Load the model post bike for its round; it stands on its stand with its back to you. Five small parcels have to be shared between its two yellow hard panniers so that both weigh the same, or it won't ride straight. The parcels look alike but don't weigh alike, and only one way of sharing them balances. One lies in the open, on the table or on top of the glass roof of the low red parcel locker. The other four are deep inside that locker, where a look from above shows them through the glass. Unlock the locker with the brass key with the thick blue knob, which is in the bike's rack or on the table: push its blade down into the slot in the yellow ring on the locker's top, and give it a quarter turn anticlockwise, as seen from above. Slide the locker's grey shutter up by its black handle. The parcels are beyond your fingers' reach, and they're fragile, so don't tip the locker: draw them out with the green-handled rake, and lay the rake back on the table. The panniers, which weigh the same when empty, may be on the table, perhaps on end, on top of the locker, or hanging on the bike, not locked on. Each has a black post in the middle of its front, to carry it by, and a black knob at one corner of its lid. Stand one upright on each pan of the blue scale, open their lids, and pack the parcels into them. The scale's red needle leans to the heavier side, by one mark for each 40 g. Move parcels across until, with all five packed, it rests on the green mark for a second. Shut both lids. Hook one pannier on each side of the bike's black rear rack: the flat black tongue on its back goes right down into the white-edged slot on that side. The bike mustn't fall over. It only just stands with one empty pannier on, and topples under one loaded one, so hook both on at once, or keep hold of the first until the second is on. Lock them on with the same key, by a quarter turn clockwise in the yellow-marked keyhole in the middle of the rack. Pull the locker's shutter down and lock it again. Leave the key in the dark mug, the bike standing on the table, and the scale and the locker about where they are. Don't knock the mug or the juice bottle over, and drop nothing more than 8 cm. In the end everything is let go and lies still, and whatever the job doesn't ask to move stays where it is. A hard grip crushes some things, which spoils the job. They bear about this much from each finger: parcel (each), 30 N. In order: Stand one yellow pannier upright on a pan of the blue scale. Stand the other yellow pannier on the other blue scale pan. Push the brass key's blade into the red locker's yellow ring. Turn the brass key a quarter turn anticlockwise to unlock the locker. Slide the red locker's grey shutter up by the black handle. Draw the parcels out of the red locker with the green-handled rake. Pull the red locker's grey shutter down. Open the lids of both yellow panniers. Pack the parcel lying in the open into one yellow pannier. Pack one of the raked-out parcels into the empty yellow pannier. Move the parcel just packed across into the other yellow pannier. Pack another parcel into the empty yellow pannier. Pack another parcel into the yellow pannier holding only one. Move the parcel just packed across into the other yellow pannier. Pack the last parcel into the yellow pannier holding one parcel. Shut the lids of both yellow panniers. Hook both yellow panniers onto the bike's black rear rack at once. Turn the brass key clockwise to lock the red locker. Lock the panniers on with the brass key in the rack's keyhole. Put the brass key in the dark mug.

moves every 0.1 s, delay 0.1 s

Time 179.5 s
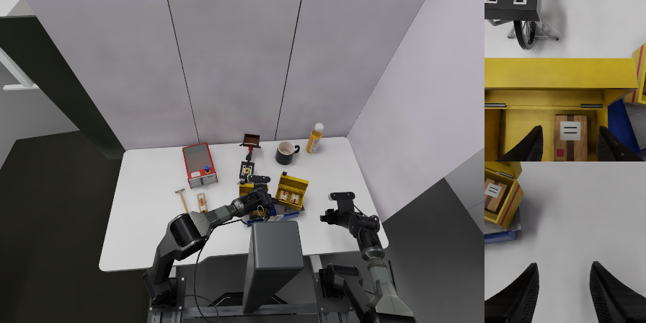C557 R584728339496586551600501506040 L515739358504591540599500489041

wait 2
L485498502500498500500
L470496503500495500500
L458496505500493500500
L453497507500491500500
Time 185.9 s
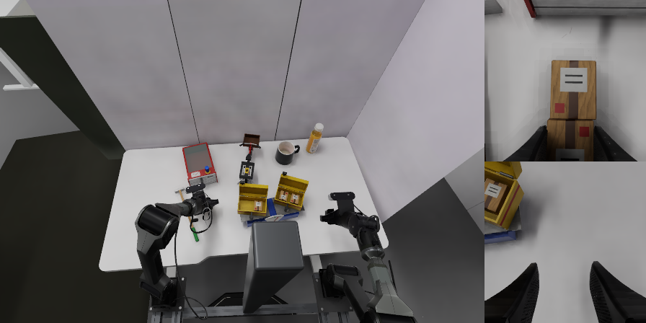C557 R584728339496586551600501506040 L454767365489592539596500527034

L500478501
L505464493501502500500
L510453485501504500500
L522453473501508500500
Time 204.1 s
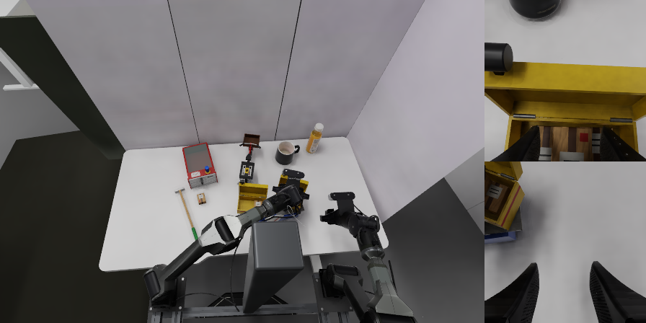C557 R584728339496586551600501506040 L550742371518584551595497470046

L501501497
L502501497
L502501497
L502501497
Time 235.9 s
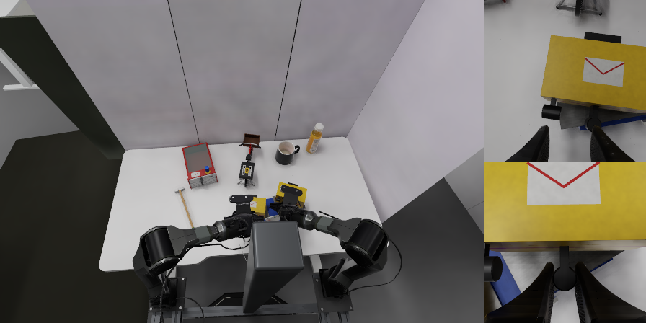C557 R546745353515587547596499471016 L501739341498587549600499507031

R496480520503477501490 L514518496503480502500
R494482522504475502490 L513519496503480502500
R491483522504474503490 L510517497502484502500
R491483521504473503490 L507514498502487502500
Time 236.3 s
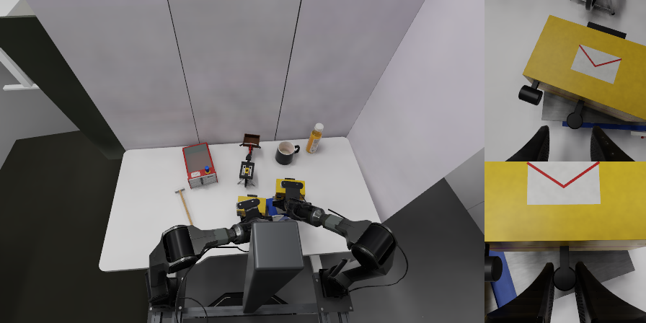C557 R547743358505587548600497494016 L507744339487586549596499527031

R491483521505473503490 L502510500501492502500
R490482522505473504490 L499507500501495502500
R489480524506473504490 L497505501501498503500
R488478525507473504490 L497505500500499503500
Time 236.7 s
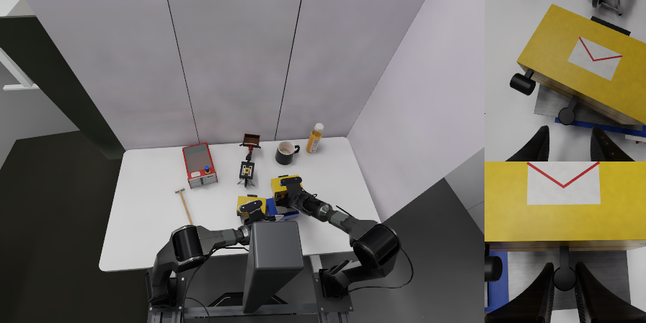C557 R548743361492589544598498521016 L508745339484586549594498533031

R487476528508474505490 L497505501
R487475530509474505490 L497505501
R488476531509474505490 L497504501
R489475531509474505490 L498503501
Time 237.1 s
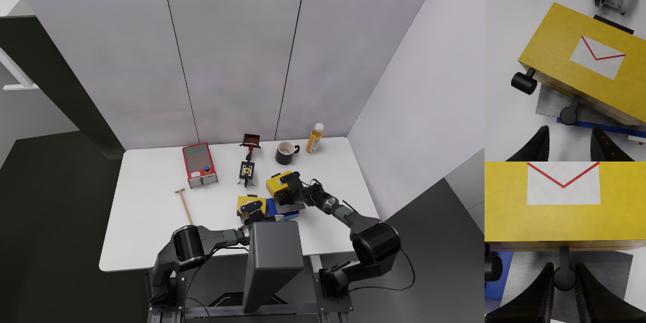C557 R546742365477590538588501548016 L508746339482585549594500533031

R491476531509475504490
R492476530508476503490
R493477529508476503490
R494477528508476503490
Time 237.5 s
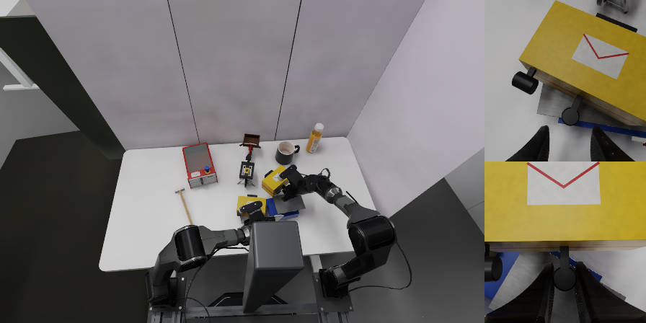C557 R544740371465589530570504571016 L508746339482585549594501533031

R494477527508476503490
R494477526507477503490
R494478526506477503490
R495478525506477503490
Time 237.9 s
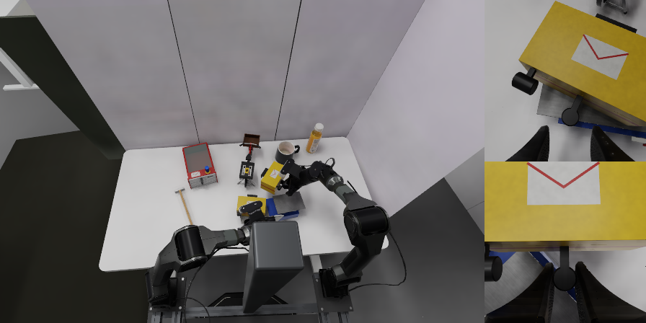C557 R544738377457588520548504588016 L508746339482585549594501533031

R495478524506477503490
R494478522505477504490
R490479522505480504490
R487480522505483504490
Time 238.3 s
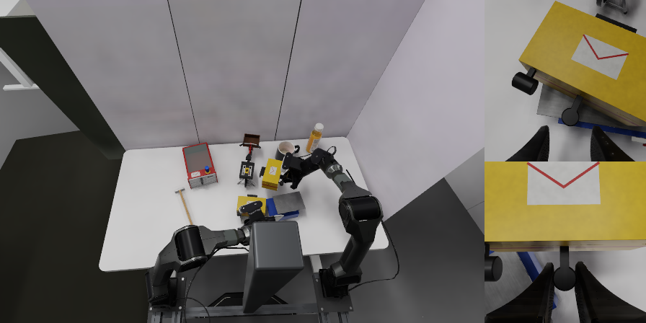C557 R544737383453588509525503597016 L508746339482585549594501533031

R488482516504489504490
R486484513504494504490
R484485511505498503490
R484485512505499503490
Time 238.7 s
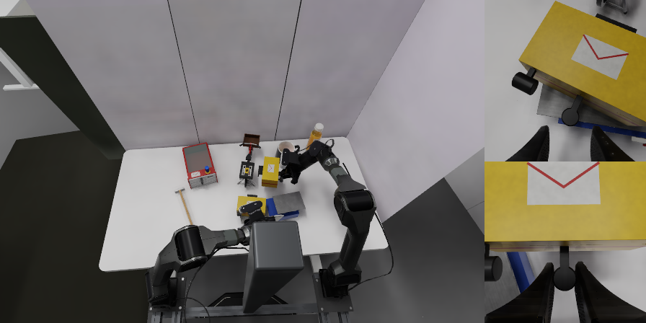C557 R542737387451587504516504599016 L508746339482585549594501533031

R483485512505500503490
R484485511505500504490
R485485510505501504490
R485485510505501503490
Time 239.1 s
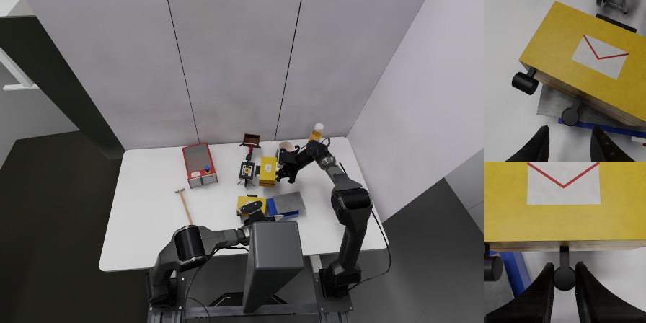C557 R539738387451587503514504599016 L508746339482585549594501533031

R485484510505501504490
R487483510505501504490
R490482510506501504490
R491482510506501504490
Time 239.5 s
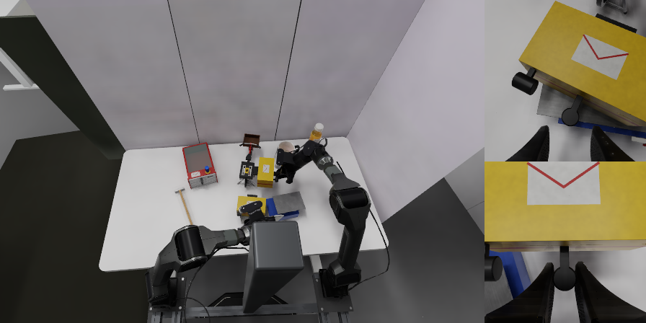C557 R537739387451587502514505599016 L508746339482585549594501533031

R491481509506501504490
R491481509505501504490
R491481509505502504490
R493483508505502503490
R495488504503501502490
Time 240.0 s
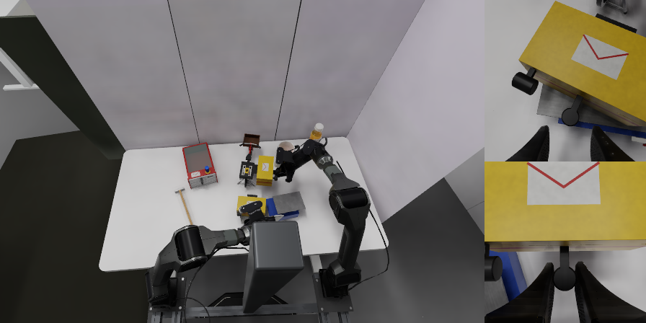C557 R536737389450586505515503599016 L508746339482585549594501533031

R497491502
R499494501
R500497500
hold
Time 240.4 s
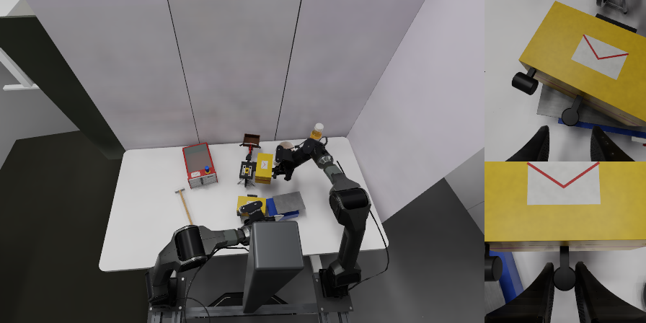C557 R535735390449586507515501599016 L508746339482585549594501533031

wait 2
L499506502
L499512505
L499518506
L498522507
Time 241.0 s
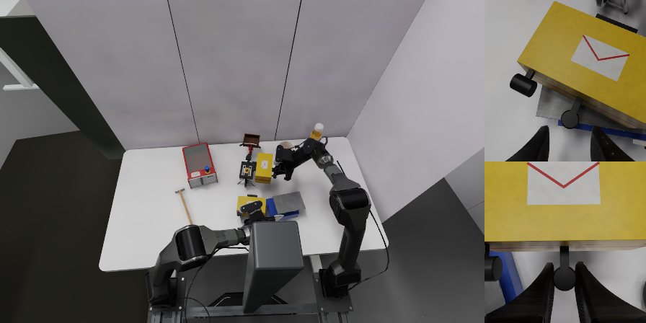C557 R535735390449586507515501599016 L508748340481585549594501533031

L498523506
L498522506
L499516504
L499510501
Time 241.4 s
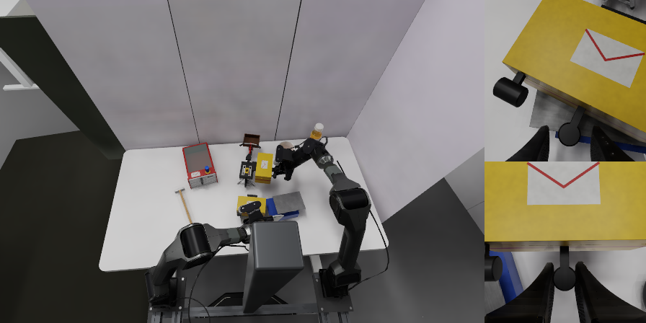C557 R535735390449586507515501599016 L507754343481585549594502533031

L500505499
L499504499
L499504499
L500503499
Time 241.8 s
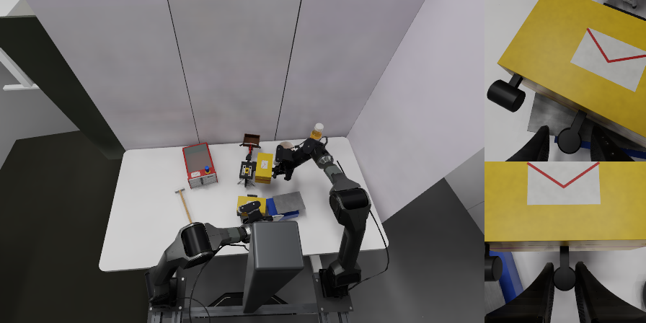C557 R535735390449586507515501599016 L507755343481585549594501533031

L500503498500500499469
L500502499500500499469
L500501499500499500482
L500501500500500500486
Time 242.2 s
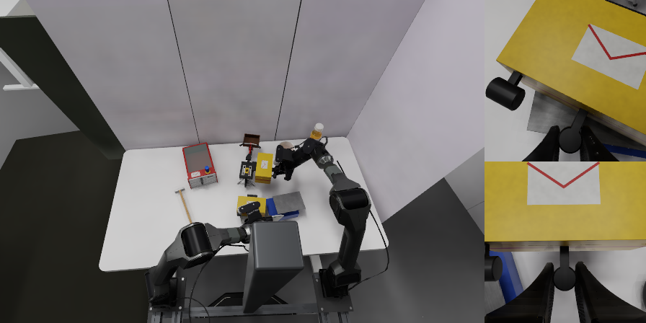C557 R535735390449586507515501599016 L507755343482585549594501533016

L500501500500500500486
L500500500500500500486
L500489499
L499477499
L499466500
L499455500
L498443506502503499490
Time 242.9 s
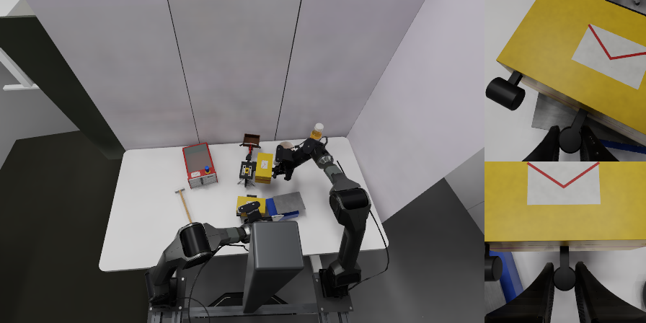C557 R535735390449586507515501599016 L506752342480586547594503534016

L497434511503506497490
L494427516503511496490
L492424520504513495490
L488427524504516497490
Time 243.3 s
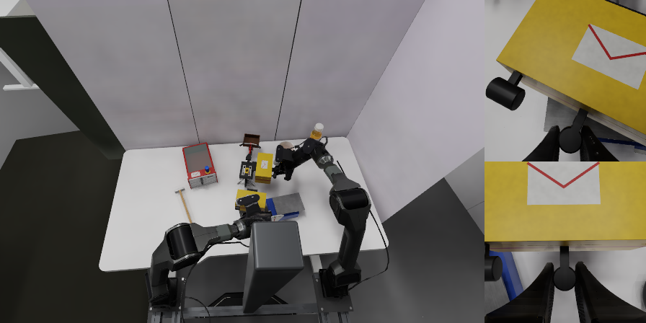C557 R535735390449586507515501599016 L504737344486586548597502524016

L486430527504518498490
L484444530503521498490
L482455533503523498490
L482464534504525497490
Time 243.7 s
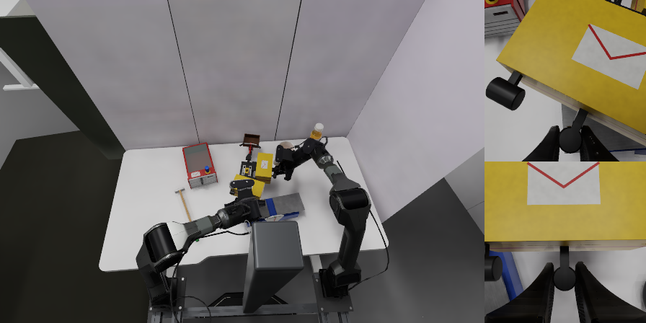C557 R535735390449586507515501599016 L497724353494587549600505505016

L485470534505527496490
L487472534505528495490
L488471534506528495490
L488474534507528494490
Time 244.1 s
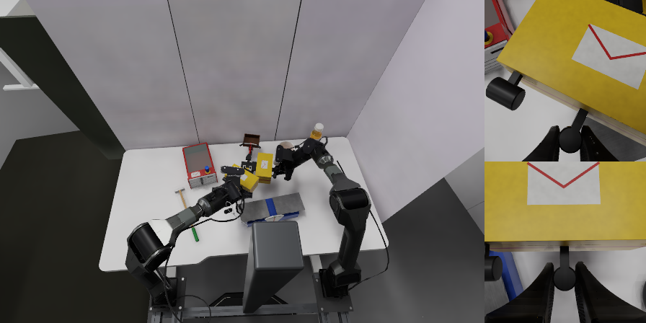C557 R535735390449586507515501599016 L488722362506589545597505478016

L489476535507528493490
L490481536508528493490
L490485536508528493490
L491489537509528493490
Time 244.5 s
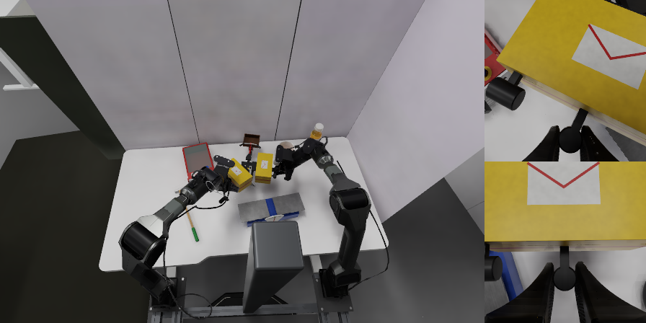C557 R535735390449586507515501599016 L481723371521590539587501451016

L491493538508528494490
L490493540509527494490
L490490542510526494490
L489489541509526495490
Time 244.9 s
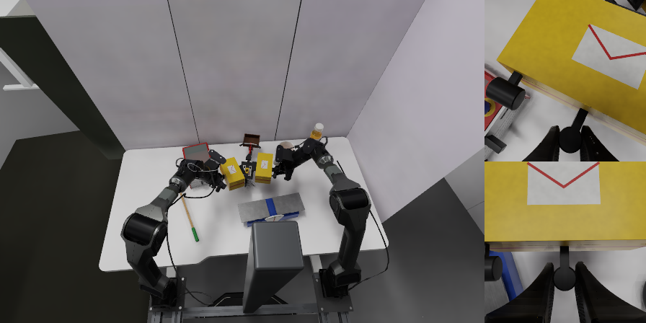C557 R535735390449586507515501599016 L474730380534589530569498428016

L488490539508526495490
L488491537507526495490
L489491535507525495490
L495486525507518495490
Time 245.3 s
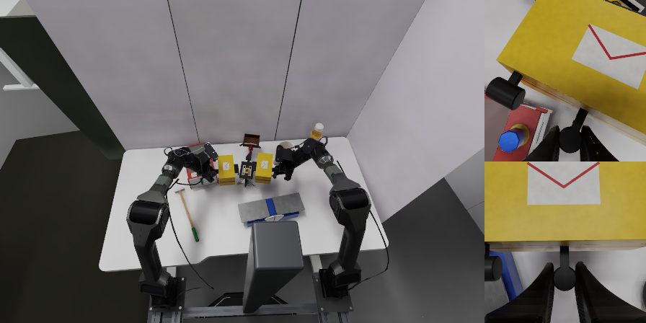C557 R535735390449586507515501599016 L467736391543588520547497412016

L500485523506516495490
L504485522505515495490
L507483519505512495490
L514482511505508495490
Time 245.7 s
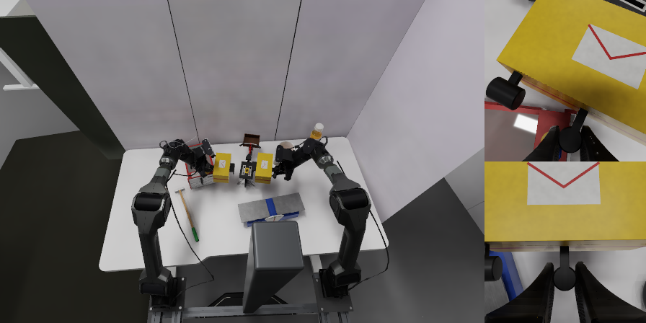C557 R535735390449586507515501599016 L464739398546588514533497406016

L518480508505504495490
L520478507505502495490
L522477506505502495490
L520476505505501495490
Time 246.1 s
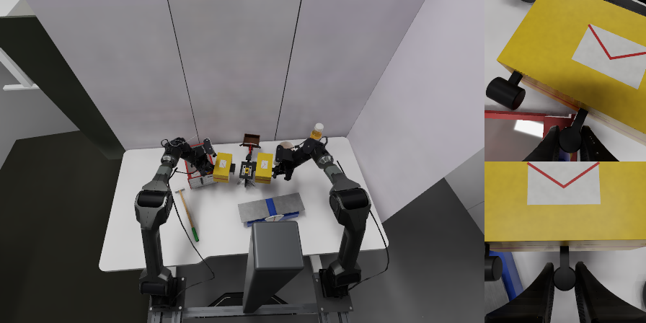C557 R535735390449586507515501599016 L465740399547588513531498405016

L519477504505501495490
L518477504505501495490
L519478504505501495490
L519479504505500495490
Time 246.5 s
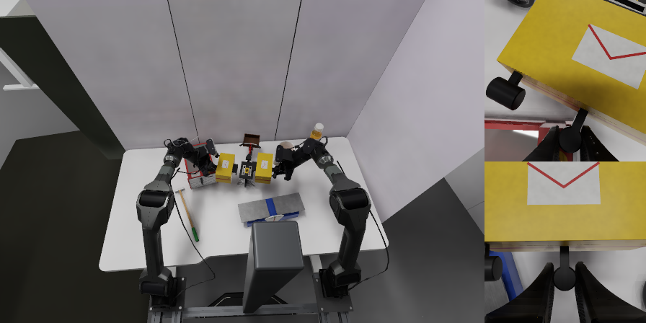C557 R535735390449586507515501599016 L468741398547588512529497404016

L517478505505500495490
L515477506505500495490
L513478505505500496490
L512477505505500496490
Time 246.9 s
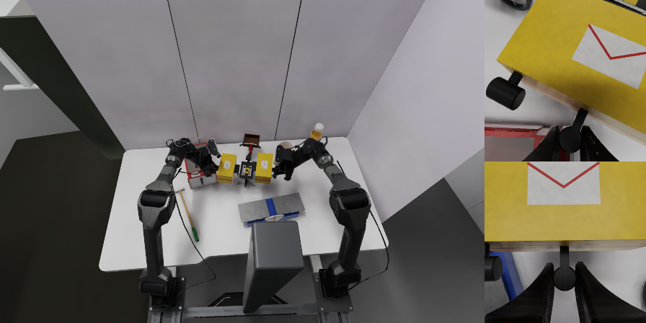C557 R535735390449586507515501599016 L469741398547588511530497405016

L512476506505500495490
L511476506505500495490
L509478505505500496490
L507483503503500497490
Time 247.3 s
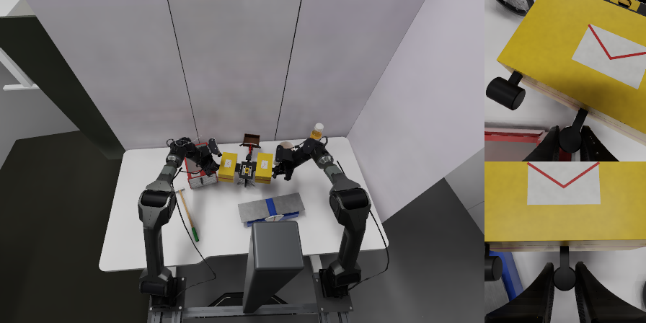C557 R535735390449586507515501599016 L471739399549586513530498405016

L504488501502500498490
L502492501
L500496499
hold
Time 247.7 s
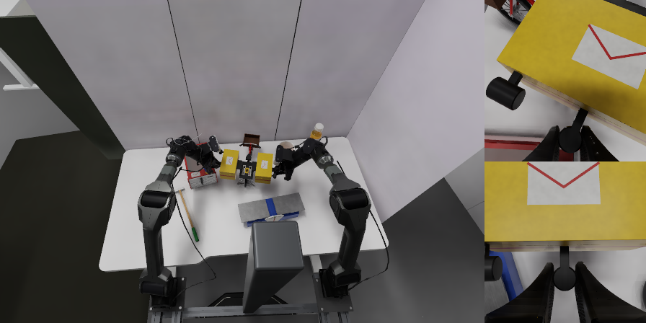C557 R535735390449586507515501599016 L472736400550585516530500405016

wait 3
R498503500 L501504500
R497505501 L503506500
R497507501 L503507499
R495509500 L505509499
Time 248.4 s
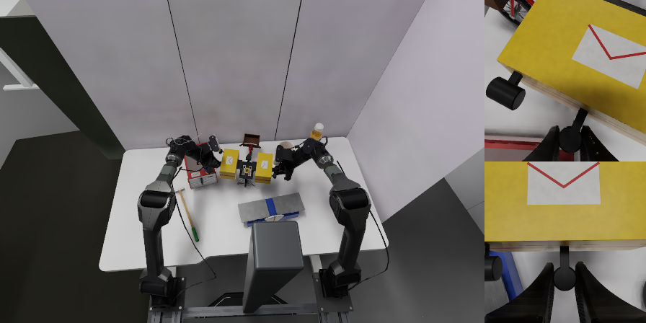C557 R535735390449586507515501599016 L472735400550585516530500405016

R494512501500501501490 L505511499
R494513500 L505511500
R494514500 L505513500500500500490
R494515500 L505514500
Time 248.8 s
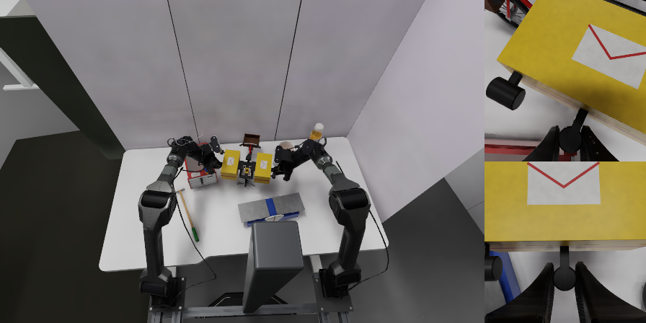C557 R534736390449585509516500599016 L474736399550585515530500404016

R494514499 L505514500
R495512499 L503513500
R495509499 L502512500
R496507499 L501511500
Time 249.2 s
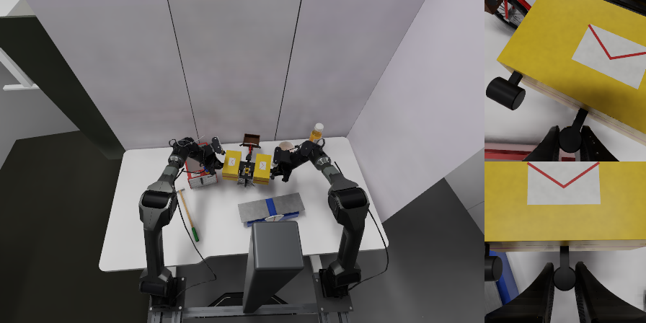C557 R533738391449585508516500599016 L475737399551585516530500405016

R497507499 L501510500
R497507499 L501510500
R497507499 L500509500
R497508499 L500509500
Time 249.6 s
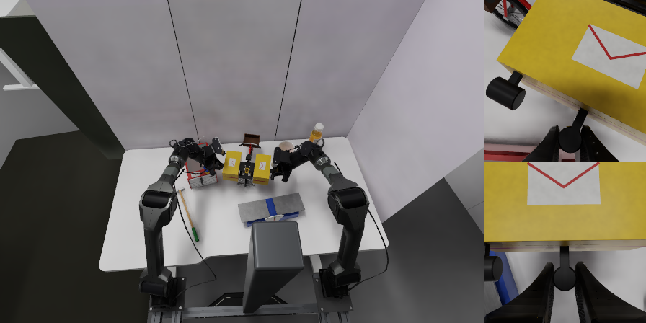C557 R533739391448585508516500599016 L475739399550585516530500405016

R498509499 L500508500
R499509499 L500507500
R500508499 L500507500
R500508498 L500507499
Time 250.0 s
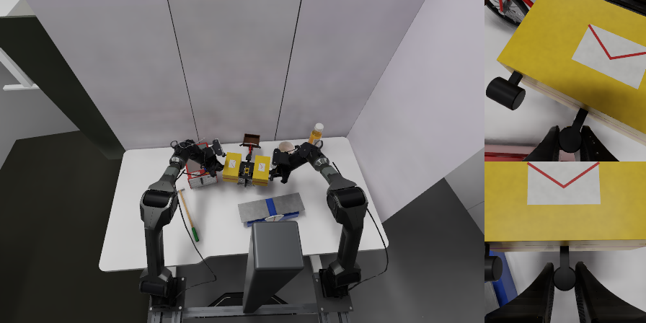C557 R532741390448585508516501599016 L475742399550585515530500404016

R500508498 L500508499
R500509499 L500509499
R500511500 L500510500
R501509499 L500508499
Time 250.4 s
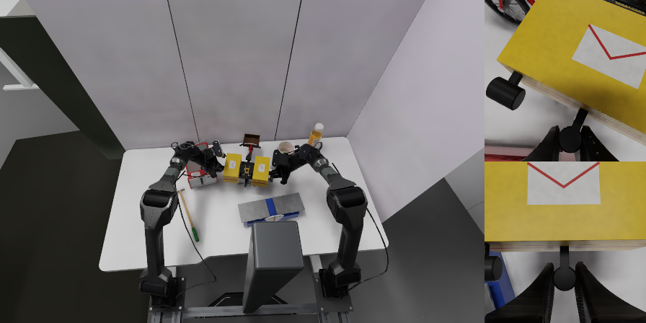C557 R532743390448585509517500599016 L475744399550585516530500405016

R501509499 L500508500
R501508500 L500507501
R501507500 L500506501
R501505500 L500503500
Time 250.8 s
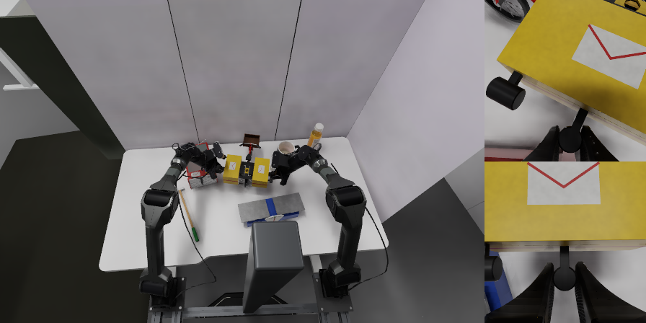C557 R532746391448585508516501599016 L475746400551585516529500404016

R501503500 L499502500
R501502499 L499502499
R501502499 L499502499
R501502499 L499502499
R501502499 L499502500
R501502499 L499502500
R501502500 L499502500
R501502500 L499502500
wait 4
R500501500500500500514 L500501500500500500514
R500501500500500500513 L499502500500500500514
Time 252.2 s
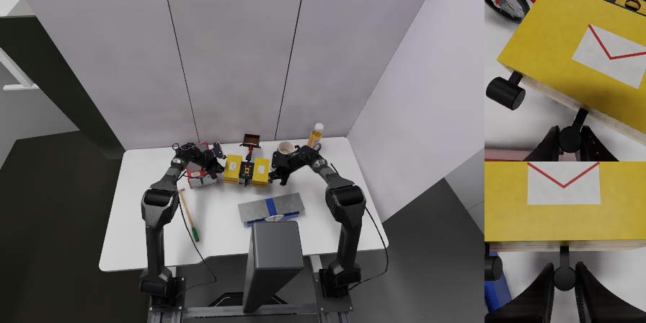C557 R532746391448585508516500599017 L475746400551585516529500404017

R504491499500500500511 L495491499500500500511
R509481497 L491481497
R512475496 L488475496
R514472494 L486470495
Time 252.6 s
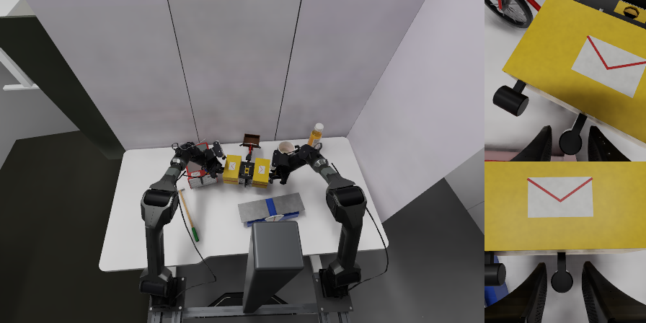C557 R532741391446584510517499599027 L475742400552584517530501405028

R512482494 L488479495
R508492494498499497500 L491489496
R506499495498499497500 L493497496
R505501496498499497500 L494499497
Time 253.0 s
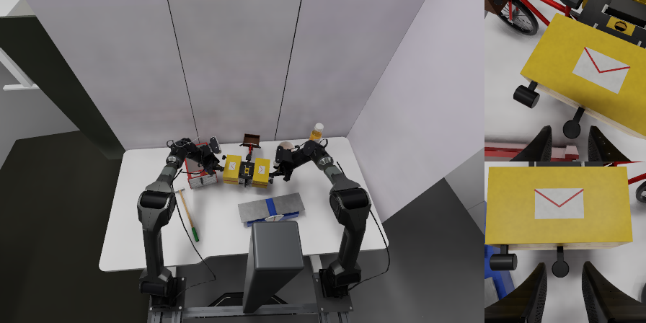C557 R534736391446584510517499599027 L474737400552584517530501405028

R504502496 L494500497
R504502496 L494499497
R503502496 L495499498
R502501498 L497499498
